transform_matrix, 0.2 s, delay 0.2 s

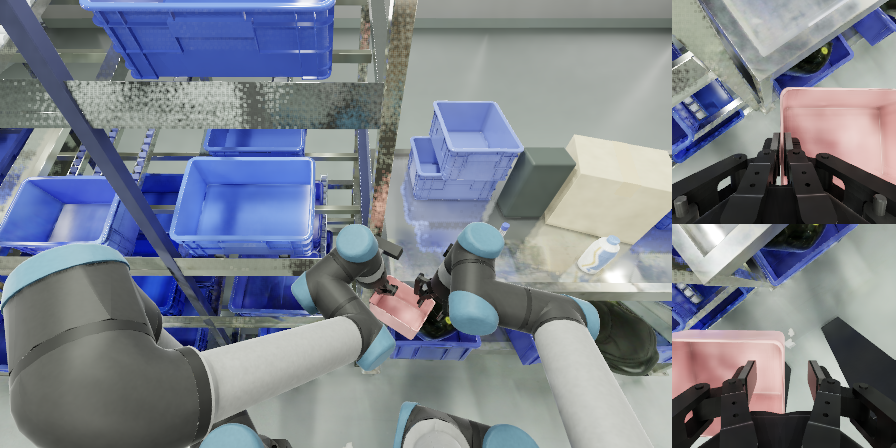R 320 -175 182, 3 10 -99, -60 -79 -10, 45. L 383 -49 170, 20 -26 -95, -59 -80 9, 3. Camera -74 65 946, 66 0 -75, 0 -100 0
right matrix: 0.799 -0.600 0.034 0.320 -0.600 -0.793 0.102 -0.175 -0.034 -0.102 -0.994 0.182; gripper: 0.045
left matrix: 0.783 -0.589 0.200 0.383 -0.538 -0.803 -0.257 -0.049 0.312 0.094 -0.945 0.170; gripper: 0.003

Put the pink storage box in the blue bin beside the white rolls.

right matrix: 0.798 -0.601 0.039 0.320 -0.601 -0.793 0.100 -0.178 -0.030 -0.103 -0.994 0.210
left gripper: 0.000
